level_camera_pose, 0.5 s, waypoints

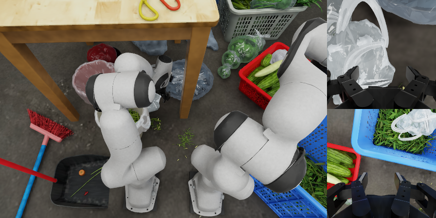R 566 682 482, 0 100 0, -60 0 -80, 49. L -42 1074 664, -15 99 -9, 88 9 -46, 85. Camera 1146, 0 88 48, 100 0 0
R641670370500600500440500420049 L490768416485599491588509454085

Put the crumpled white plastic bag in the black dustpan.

L489779417487599492588508454085
